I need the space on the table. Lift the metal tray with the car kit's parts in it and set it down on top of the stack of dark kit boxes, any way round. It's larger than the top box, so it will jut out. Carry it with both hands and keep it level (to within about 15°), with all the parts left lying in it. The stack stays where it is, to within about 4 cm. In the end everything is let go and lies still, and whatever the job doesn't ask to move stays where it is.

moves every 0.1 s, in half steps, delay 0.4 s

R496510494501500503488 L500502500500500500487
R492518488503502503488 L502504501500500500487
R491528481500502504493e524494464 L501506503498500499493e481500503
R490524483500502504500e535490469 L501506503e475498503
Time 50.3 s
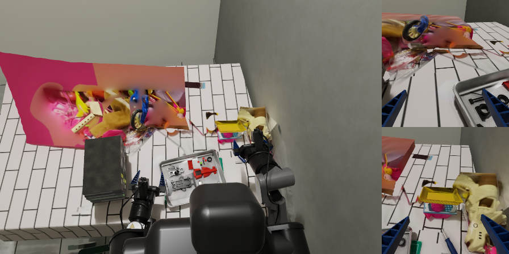C564 R561761365484558580598502519101e584755257 L454791336508527596600497492101e452744208

R494524482500500500487 L506504502499502502487
R489524480501500503487 L506506502500500500487
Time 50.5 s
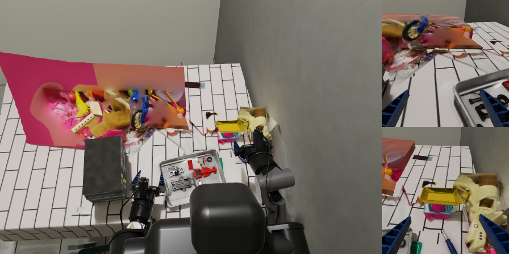C564 R561762365484557580598502518094e584755255 L455791336508527596600498492092e452744208

R491524481500500504492 L506506502500500500493
R489526480500500506500e510492470 L504504502e481500503
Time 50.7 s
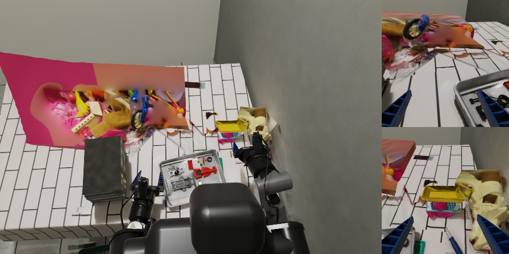C564 R560764364483556581598505517090e585754252 L454792336508528596600497493088e450744209

R491524481e512492472 L501504503e472498506
R491528479499500502500 L508508501
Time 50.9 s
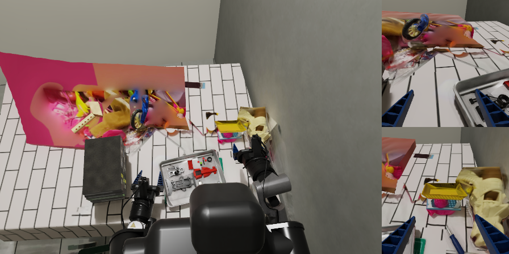C564 R559766362483556581598505517081e587754249 L455792336508528596600497493079e450744209

R494522484 L506504502
R494522484497500503487 L506504502496500498487
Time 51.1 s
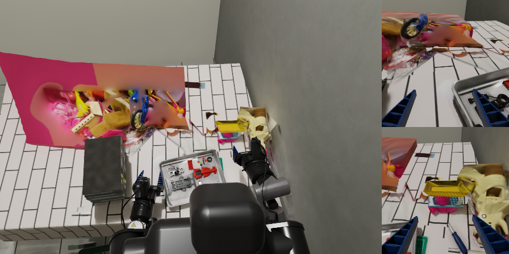C564 R558768360482555582598507517077e586753245 L455793337507528596600498493076e450745209

R491522481498500506487 L506504502496500498487
R489524480498500506493 L511502505498502499494
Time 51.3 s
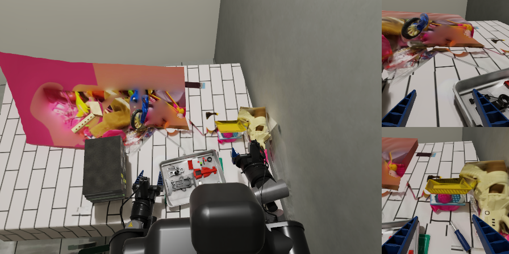C564 R557770358482554582598508517077e587753242 L455793337507528596600497493076e448745210

R490528478496500505500 L509504504499500497500
R491524481498498506500 L509504504497500497500e459496515
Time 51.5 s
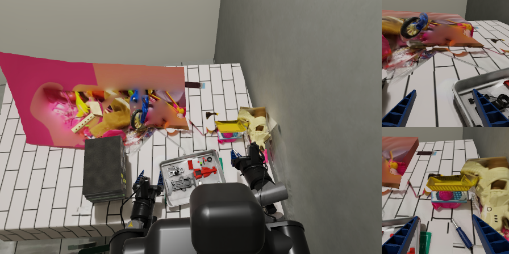C564 R557772357481554582598509517074e587752240 L455794337507529596600497494073e447745210

R491524479 L507506503e452494517
R494520482 L509500504
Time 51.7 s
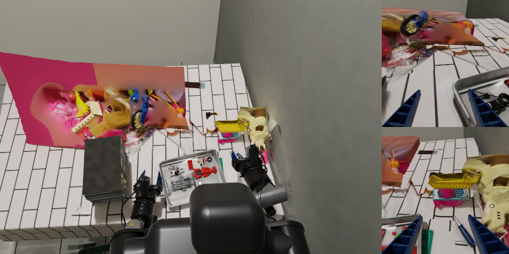C564 R556774355480554582598511517065e587752238 L456794337507530595600497494063e444744211

R492522484497498503487 L510502502496500498487
R490522483495498507487 L506506502493498497487
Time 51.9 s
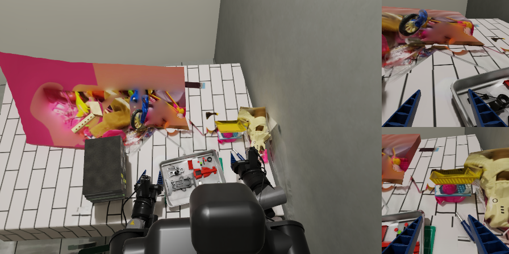C564 R555776353479554581598513517064e586751235 L456795338507530595600495495063e442744212

R491524479496498505493 L511502505493500495493
R491524479496498505500 L511502505495498496500
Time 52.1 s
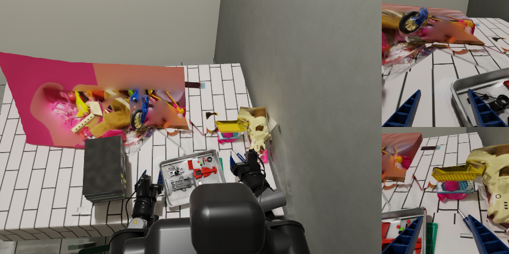C564 R554778352478554581598514518064e586751233 L457795338507531595600494495063e437744214

R491526479496498505500 L511502505494498498500
R491524479497498503500 L511504505493498497500
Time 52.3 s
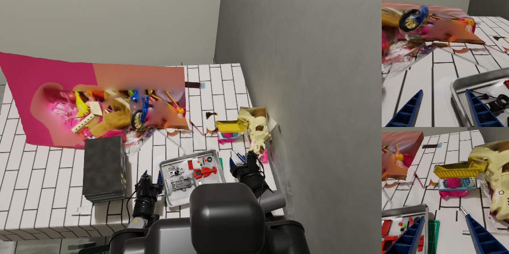C564 R553780350476555580597516518056e586750231 L457796338506533594600494496054e434743215

R492520482497498503500 L509500504
R492520484498498506487 L510500502493498495487
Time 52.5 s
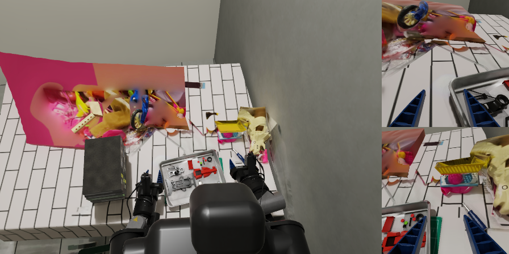C564 R552782348475555579597518518052e586749230 L457796339506535593600492497051e430743218

R492524484498496506487 L506504502490496494487
R491528479496496505493 L509502504490496494493
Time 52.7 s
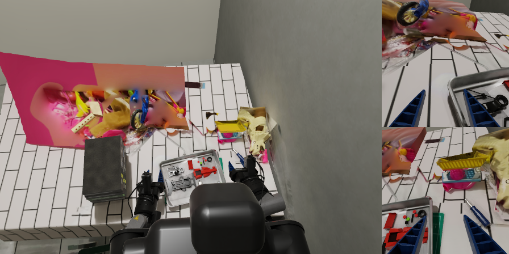C564 R551784346473555579596519519052e587749228 L458797339505537593600491499051e429743219

R491526481496498505500 L509502504488496493500
R491524481496498505500 L511502505490498494500
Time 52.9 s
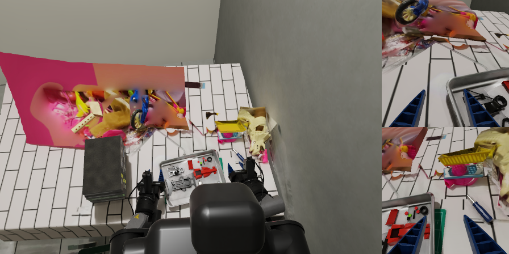C564 R550785345472555578596521519049e587748227 L459797339504539592599490500048e427743221

R492522484496496505500 L508500506489496495500
R493520486496498505500 L507502503487496495500
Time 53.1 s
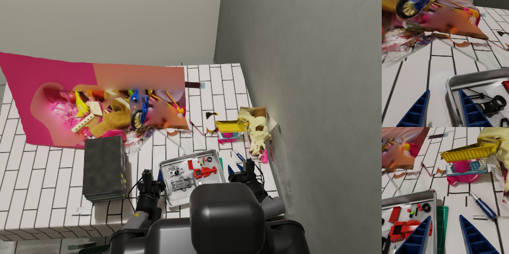C564 R549788343469555577595524521040e588747226 L459798340503543590599487502038e425743224

R495518487498498504500e499496493 L507500503490496494500
R494516489498498504500 L506502502492496494500
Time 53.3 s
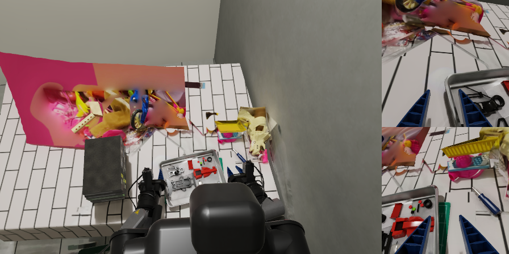C564 R548790342468556577594526521040e589746225 L459798340503547588599485505038e423743226

R496516490497500503500 L508502501491496496500
R496512494 L504500502494498498500
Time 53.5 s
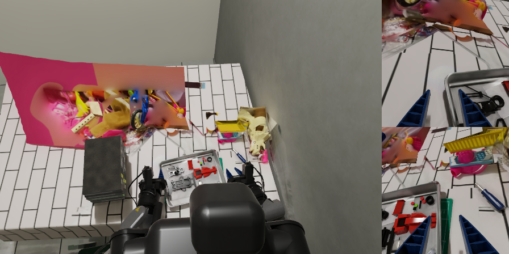C564 R547792340466556576594528522040e590746224 L460799340502551586598483508038e421743229

R496512494498498504500 L506498502495498496500
R495512491 L504502502491498496500
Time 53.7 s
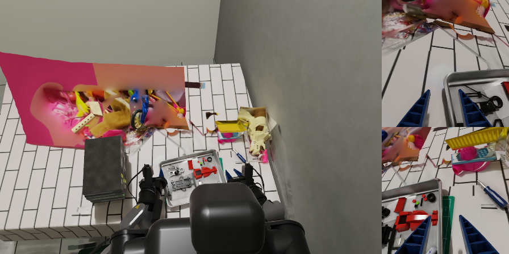C564 R546793339464556575593529523040e590745224 L460799341502555584598481510038e420743231

R497512492499498502500 L504498502491498496500
R496510494 L504498502493498497500
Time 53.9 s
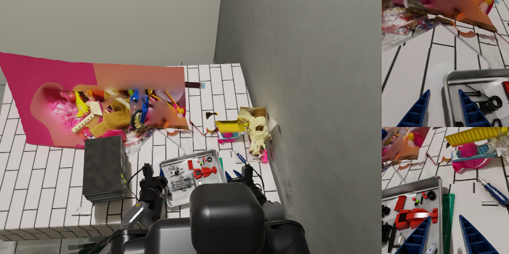C564 R546794338464556575593530522040e590745224 L461800341501557582597480512038e420743233

R498510495497500501500 L504500502494498498500
R496510494498500504500 L503500503495498496500
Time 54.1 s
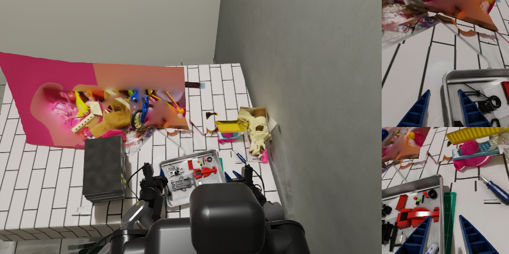C564 R545795338463556574592532523040e591745224 L461800341501559580597479514038e420743234

R496510494 L502500501493496495500
R499512493497498501500 L499498502494496498500
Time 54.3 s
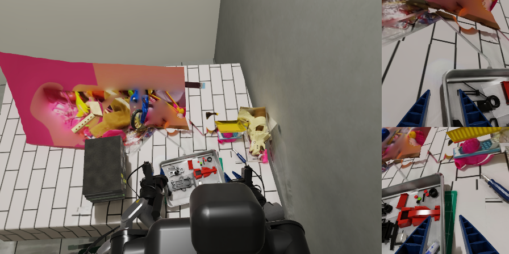C564 R545796337462555574592532523040e591745224 L461800341501562578596478516038e419743236

R497510492 L503498503494498498500
R498510495499500502500 L503500503493498497500
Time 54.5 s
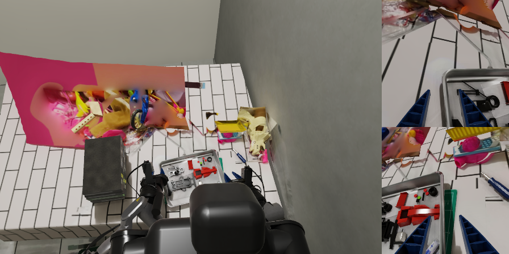C564 R545797337461555574591533523040e592745224 L461801341501564577596478517038e419743237

R495510496498500504500 L501498503493496497500
R496512494 L501498503493496497500
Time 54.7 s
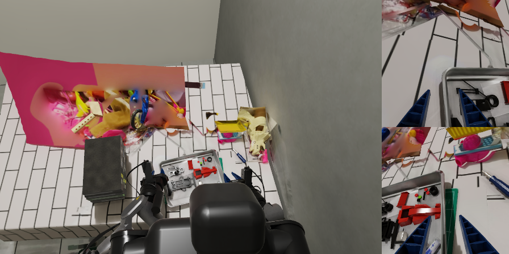C564 R544798336461555574591534523040e592744224 L461801341501566575595477519038e419743238

R495510496499498502500 L503498503493498495500
R497506497 L503498503
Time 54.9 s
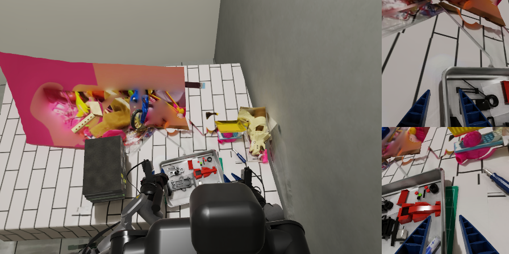C564 R544799336460555573591535523040e593744224 L462801341501568573595476521038e419744240

hold
hold
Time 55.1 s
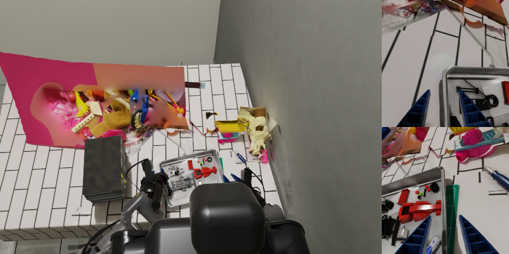C564 R544800335460555573590536523040e593744224 L462801340500570571594476523038e418744241

hold
hold
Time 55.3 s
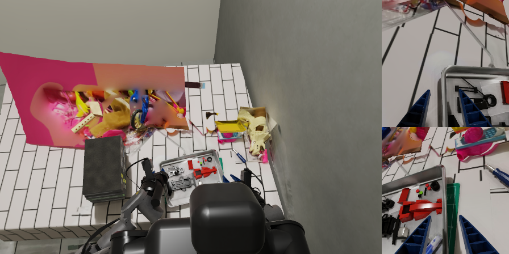C564 R543800335459555573590537523040e593744224 L462801341501572570594475524038e418744243

R494512498 L502510501
R491522496 L506522502
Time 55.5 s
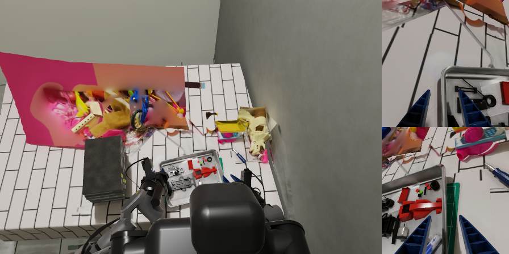C564 R543801335459555572590537523040e594744224 L462801341502572570594475524038e418744243

R491520496 L507524499
R490518498 L509522499
R490522498501502503500 L509526499
R489524495 L510526498
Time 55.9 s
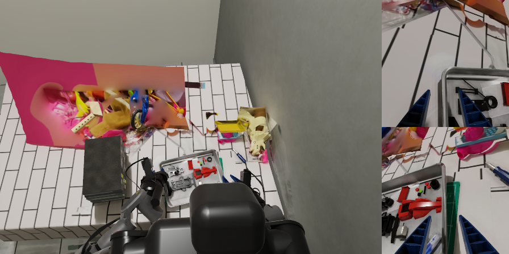C564 R543802334459555572590537524040e593744224 L462802341501572570594475524038e419744243

R493514497 L507516499
R492510499 L507516499
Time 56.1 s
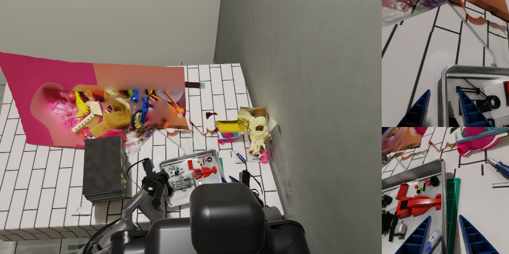C564 R542804334459555572590537524040e593745224 L462805341501572570594475524038e420745243

R491514501 L506518500
R494512500 L507514499
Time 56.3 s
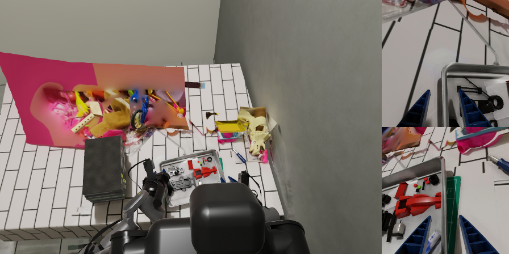C564 R541807334459555573590537523040e592745224 L463807341501571570594475524038e421746243

R496508500 L504510500
R496506500 L506508500
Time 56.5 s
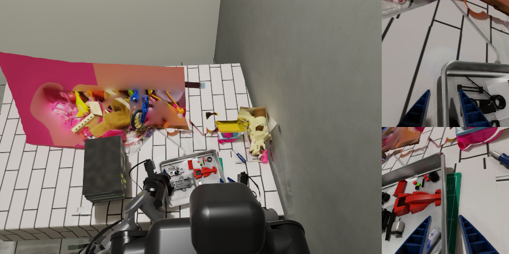C564 R541808333459555573590538523040e591745224 L463809341501572570594475524038e422746243

R496504500500500500461 L504506500500500500462
R497500501500500500461 L504502500500500500462
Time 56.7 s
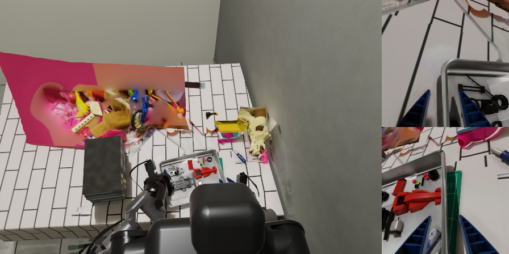C564 R540810333459555573590538523040e591746225 L464810341501572570594475524038e422747242

R499500502500500500476 L503502499498500499478
R501500503500500500492 L503502499498500499492
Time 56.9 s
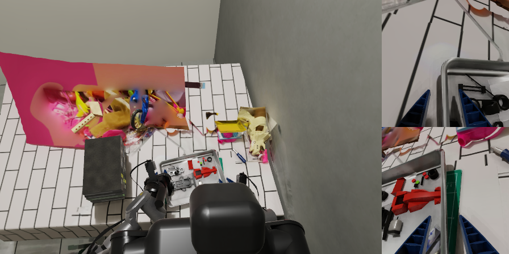C564 R540810333459555573590538523040e591746225 L464811341501572570594475524038e423747243

R499500502500500500492 L503502497500500500492
R500500500500500500492 L503502497500500500492
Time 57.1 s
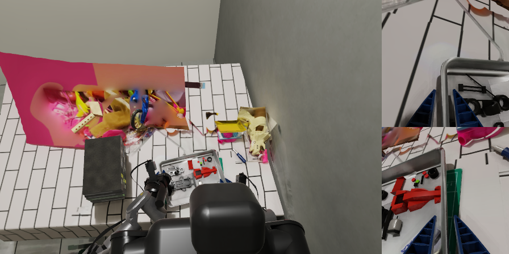C564 R539811333458555573590538523017e590746225 L464811342501572570594475524016e423747243

R502488501 L503490499
R501476503 L503478499
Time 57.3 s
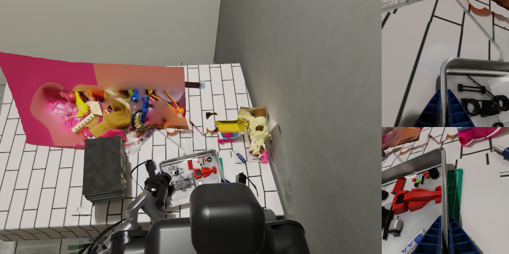C564 R539811333458555573590538523010e590746225 L464811342501572570594475524009e423747243

R501478503 L504480502
R501476507 L503476503
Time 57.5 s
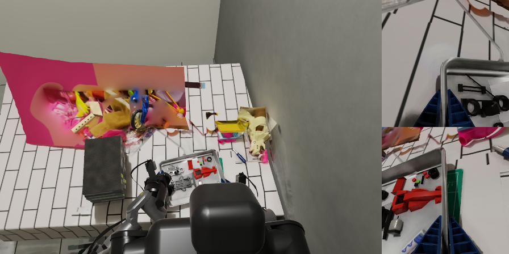C564 R539811333458555573590538523010e590746225 L464811342501572570594475525009e423747243

R500470506 L501470503
R499464508 L500464504
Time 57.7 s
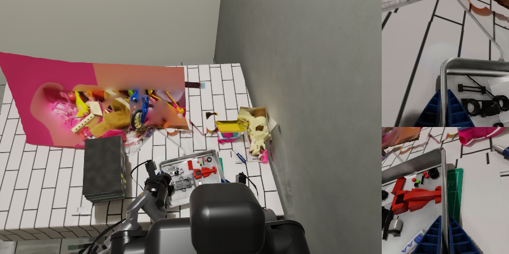C564 R539810333458555572590538523010e590746225 L464811341500572569594475525009e423747243

R500476506 L503476503
R502488505e507498503 L503490503
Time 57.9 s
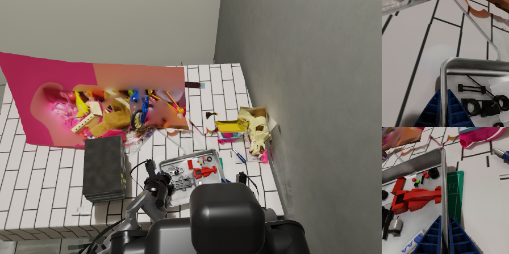C564 R539808333458556572590538523010e590746224 L464809341500572569594476525009e422747243

R503494503e509498504 L504496502
R500494504 L504496502
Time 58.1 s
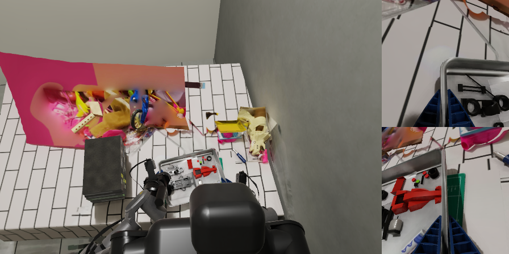C564 R539805333458556572590538523010e590745224 L464806341500572569594476525009e422746243

R500494504 L502496501
R500492504 L502496501
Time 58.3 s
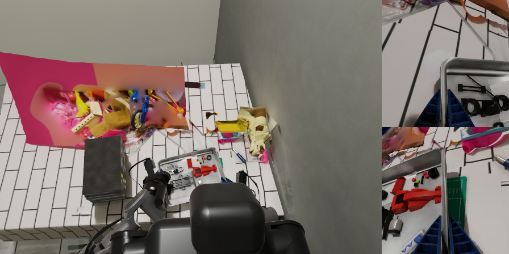C564 R539804333458556572590538523010e590745223 L464805341500572569594476525009e421746243

R500494504 L502496501
R500496504
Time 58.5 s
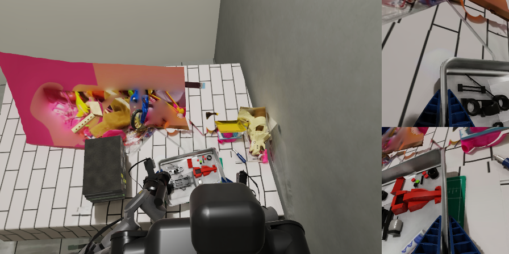C564 R539804333458556572590538523010e590745224 L464805341501572569594475525009e421746243

R501496503
R499498502
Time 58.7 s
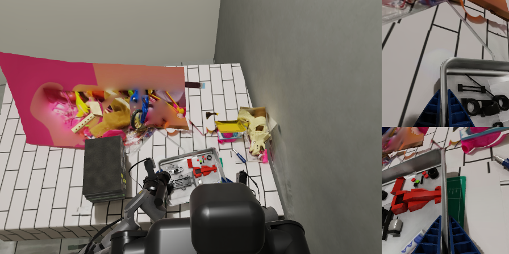C564 R539804333458555572590538523010e591745224 L464804341501572569594475525009e421746243

hold
hold
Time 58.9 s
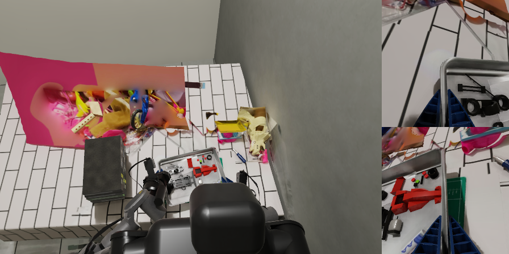C564 R539804333458555572590538523010e591745224 L464804342501572570594475525009e421746243

R498488504500498500492 L498490499500498500492
R496476505 L496478500
R495474507 L497476503
R493476506500498500492 L495476502500498500492
R492474508 L493474501
R494470510500498500492 L494472504500498500492
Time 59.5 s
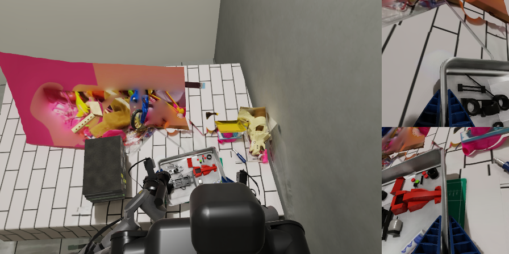C564 R539802334458555572590537524010e591745224 L464802341500572569594475525009e421746244

R494472508500498500492 L494472504
R492472508502496501492 L494472504501498498492
